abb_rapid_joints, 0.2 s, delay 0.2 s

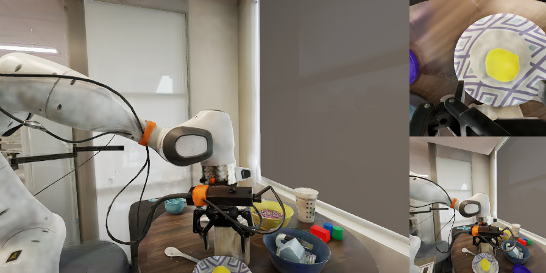R joints 1 -23 -17 -138 -14 118 -57, 411 -156 94, 2 -10 -99, -75 66 -8, 87. Camera 160 -561 407, 44 89 -6, 90 -45 -2
MoveAbsJ [0.7,-23.3,-17.1,-138.0,-14.0,117.9,-56.5], vmax, fine, tool0;
g_MoveTo 87.4;

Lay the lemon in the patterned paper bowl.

MoveAbsJ [1.1,-24.8,-16.0,-135.6,-13.5,112.7,-56.2], vmax, fine, tool0;
g_MoveTo 87.8;
